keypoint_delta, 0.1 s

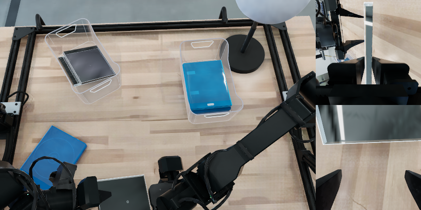R 7 759 67, -46 89 -8, -17 0 99, 71. L -134 685 67, 79 59 18, -58 81 -10, 10. Camera 808, -1 91 41, 100 1 0

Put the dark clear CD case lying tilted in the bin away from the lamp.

R489494509479499527521501521 L490464551484517470477538462
